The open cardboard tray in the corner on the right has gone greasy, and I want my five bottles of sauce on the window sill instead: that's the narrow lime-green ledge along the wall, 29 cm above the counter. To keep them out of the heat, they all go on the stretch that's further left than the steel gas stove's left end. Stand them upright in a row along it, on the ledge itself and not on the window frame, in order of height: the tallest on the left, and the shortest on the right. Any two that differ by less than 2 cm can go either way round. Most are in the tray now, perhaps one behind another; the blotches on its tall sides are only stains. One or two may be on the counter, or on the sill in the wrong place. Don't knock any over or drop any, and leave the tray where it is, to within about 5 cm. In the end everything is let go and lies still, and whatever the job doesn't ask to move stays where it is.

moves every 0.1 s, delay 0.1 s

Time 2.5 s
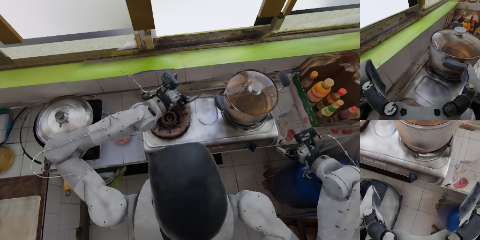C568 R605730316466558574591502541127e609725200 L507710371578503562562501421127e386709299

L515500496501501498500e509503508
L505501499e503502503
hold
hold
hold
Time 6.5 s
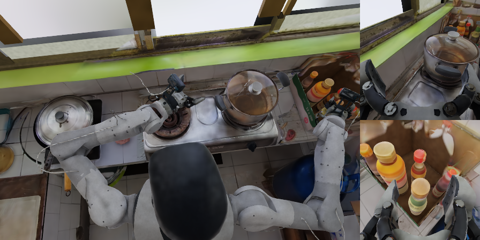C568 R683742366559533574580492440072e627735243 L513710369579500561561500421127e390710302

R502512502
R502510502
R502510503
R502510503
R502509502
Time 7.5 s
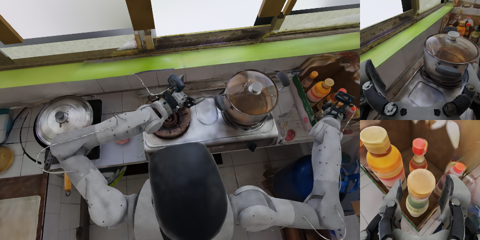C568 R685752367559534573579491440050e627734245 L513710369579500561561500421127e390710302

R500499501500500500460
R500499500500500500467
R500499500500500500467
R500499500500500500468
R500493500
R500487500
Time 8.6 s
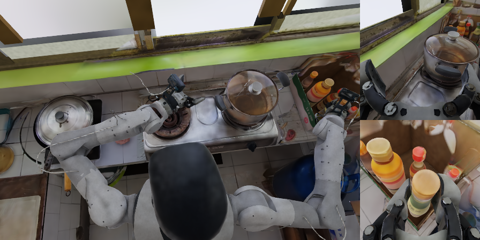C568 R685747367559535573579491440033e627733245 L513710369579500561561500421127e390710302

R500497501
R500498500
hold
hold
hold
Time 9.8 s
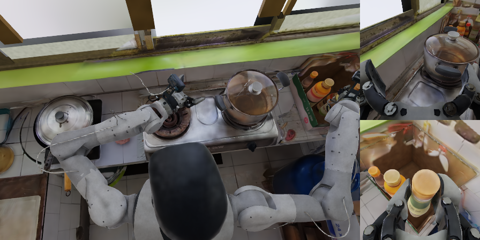C568 R686719374559536572579490440033e628719254 L513710369579500561561500421127e390710302

R494388493502503499490e491442516
R492408487503502499490e489453509
R494443489502502499490e492471503
R499478494e496488501
R501498499
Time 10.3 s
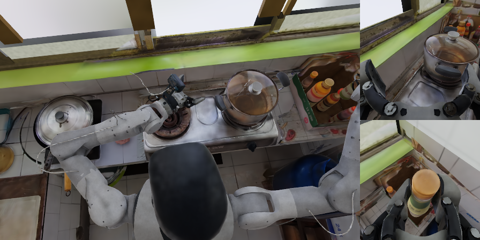C568 R683677371563533571577490437033e625697261 L513710369579500561561500421127e390710302

hold
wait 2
R497499502e500499501
R487494508500497499490e499497503
R471487516500493498490e497495506
R454481523500490497490e495492510
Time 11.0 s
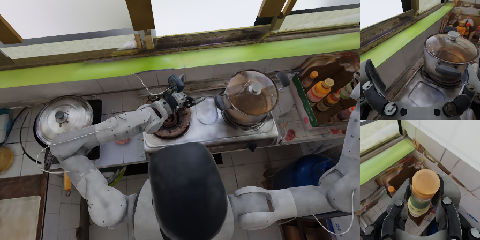C568 R680675373561533572578489439033e624695263 L513710369579500561561500421127e390710302

R439478529500487496490e493490514
R424478534499484495490e491489517
R410480536498481495490e489489522
R396483536498478495490e487491525
R385489532498476495490e486493528
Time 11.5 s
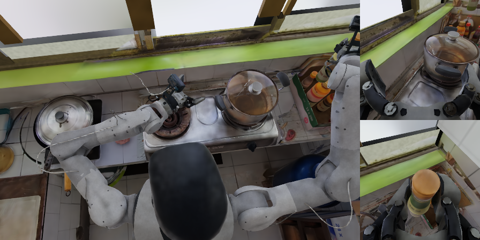C568 R643664389542530586591482462033e620690271 L513710369579500561561500421127e390710302

R376495527498474496490e484496530
R370501519497473497490e482499533
R370506508496472498490e480503535
R371510498496471499490e479507535
R378512488496471500490e479511534
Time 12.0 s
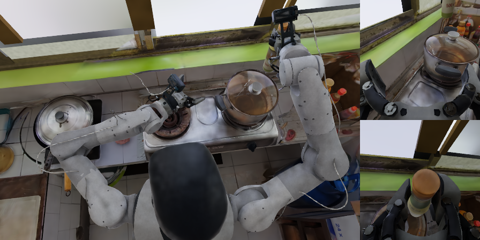C568 R579663400500534594597476509033e611690287 L513710369579500561561500421127e390710302

R386514478496472501490e479515532
R398512470497473503490e479519530
R411510465497474504490e480522527
R426507463497477505490e480523524
R440505463497479506490e482523521
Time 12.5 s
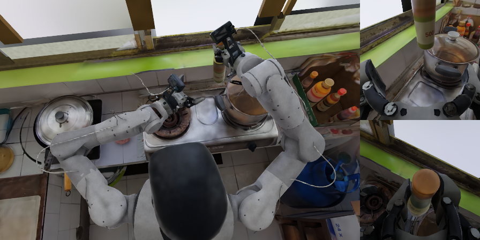C568 R529668389459538583584480551033e602696301 L513710369579500561561500421127e390710302

R452502465498482506490e484522517
R465500470498486506490e486520513
R474500475499488505490e489517510
R483500482499491504490e492513507
R491500489499495502490e495508504
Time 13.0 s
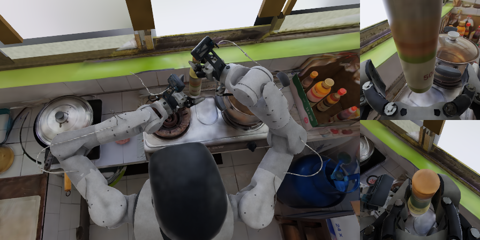C568 R505669372432535564566490575033e594706310 L513710369579500561561500421127e390710302

R496500496e498503502
hold
hold
hold
hold
L500500500500500500460
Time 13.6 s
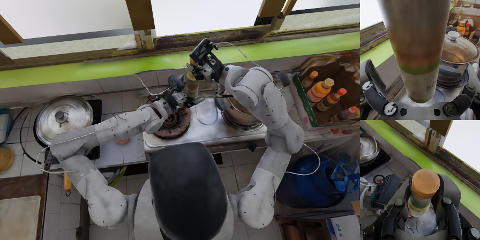C568 R503669370430534562563491577033e593708311 L513710369579500561561500421127e390710302

L500500500500500500460
L500500500500500500460
L500500500500500500460
L500500500500500500460
L500500500500500500460
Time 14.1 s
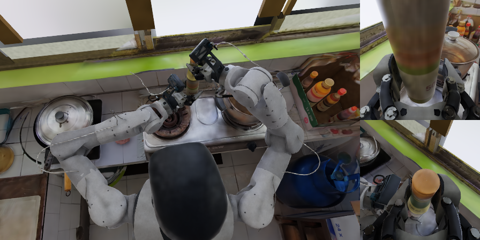C568 R503669370430534562563491577033e593708311 L513710369579500561561500421061e390710302

L500500500500500500460
L501500499500500500460
L501500499500500500460
L501500499500500500460
R501500500500500500540
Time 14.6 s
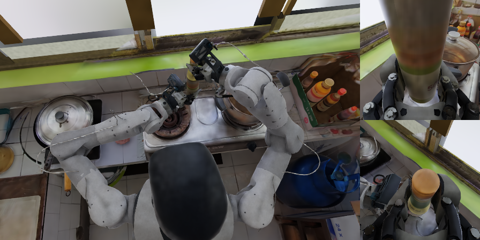C568 R503669370430534562563491577033e593708311 L512710369579500561561500421049e390710302

R501500500500500500540
R501500500500500500540
R501500500500500500526
R501500500500500500512
hold
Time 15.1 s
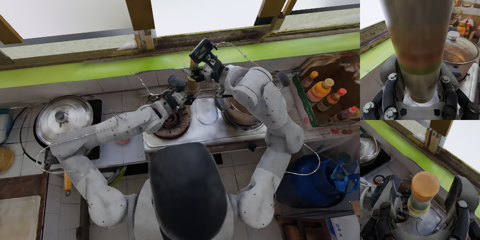C568 R503669370429534562563491577082e593708311 L513710369579501561561500421049e390710302

hold
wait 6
L496497505e499501499
L484492517500498499490e495504496
L465484535500494497490e491508491
L444479550500491496490e487511486
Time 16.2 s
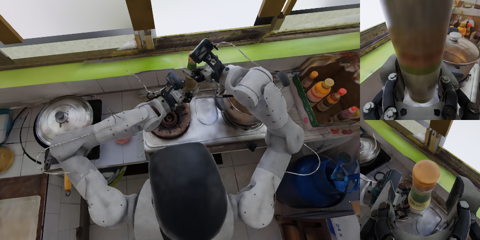C568 R503669370429534562563491577084e593708311 L511709371579500561561500421049e389711301

L424476558501488496490e484513482
L402476562500486496490e482514478
L383479559500485497490e481513474
L365482552500482498490e481511471
L355486538499482499490e481509470
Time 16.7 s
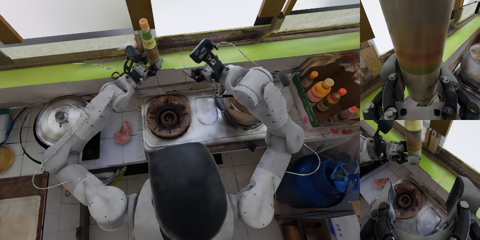C568 R503669370429534562563491577084e593708311 L465697401565497576576497435049e380717290

L352490522498483500490e483506469
L356493507498483502490e484502470
L367494494499484502490e486500472
L384494484499487502490e489498475
L405496480498489502490e492497480
